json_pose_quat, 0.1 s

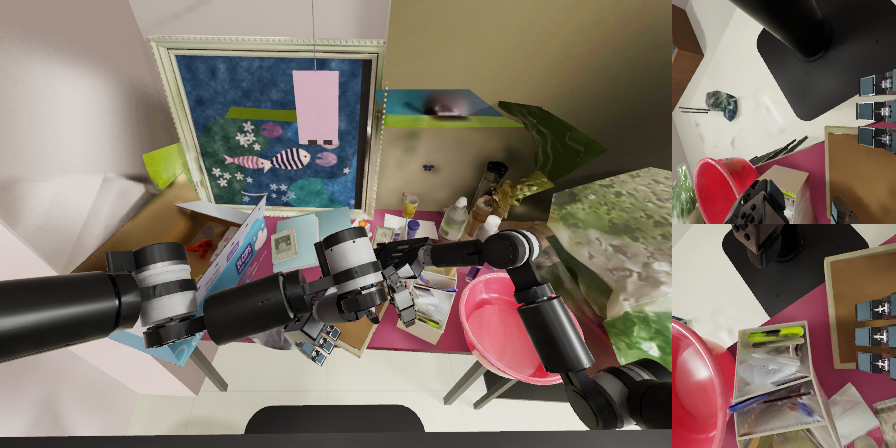R 413 -159 135, -46 -44 -77, -82 -12 56, 114, tips -111 -40 144, -160 -172 130, -135 -194 131, -108 -213 123. L 348 -51 165, -29 -81 -51, -27 58 -77, 114, tips -111 42 144, -160 174 129, -135 195 129, -109 215 122. Base. Camera 43 0 842, 68 -1 -74, -1 -100 0
{"right": {"position": [0.413, -0.159, 0.135], "rotation": [0.337, 0.748, -0.570, -0.053], "gripper": 0.114, "thumb": [-0.111, -0.040, 0.144], "index": [-0.160, -0.172, 0.130], "middle": [-0.135, -0.194, 0.131], "ring": [-0.108, -0.213, 0.123]}, "left": {"position": [0.348, -0.051, 0.165], "rotation": [0.196, 0.052, -0.868, 0.454], "gripper": 0.114, "thumb": [-0.111, 0.042, 0.144], "index": [-0.160, 0.174, 0.129], "middle": [-0.135, 0.195, 0.129], "ring": [-0.109, 0.215, 0.122]}, "base": [0.000, 0.000, 0.000]}

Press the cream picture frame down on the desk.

{"right": {"position": [0.403, -0.162, 0.130], "rotation": [0.318, 0.753, -0.573, -0.052], "thumb": [-0.112, -0.040, 0.144], "index": [-0.161, -0.172, 0.129], "middle": [-0.136, -0.195, 0.131], "ring": [-0.109, -0.214, 0.123]}, "left": {"rotation": [0.195, 0.052, -0.868, 0.454], "thumb": [-0.111, 0.041, 0.144], "index": [-0.161, 0.174, 0.129], "ring": [-0.109, 0.216, 0.121]}, "base": [0.000, 0.000, -0.001]}
